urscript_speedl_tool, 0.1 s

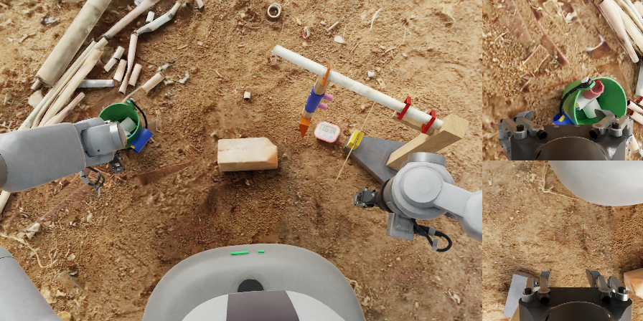R 297 951 147, 1 100 7, -98 0 19, 54. L -348 1112 332, -14 96 24, -26 -26 93, 95. Camera 1255, 0 97 26, 100 0 0

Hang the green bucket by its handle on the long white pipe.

speedl(in_tool([0.000, 0.000, 0.000, 0.00, 0.00, 0.00]), a=5) # right
rq_move(109) # right
speedl(in_tool([-0.001, -0.007, 0.001, 0.02, 0.01, -0.75]), a=5) # left
rq_move(1) # left
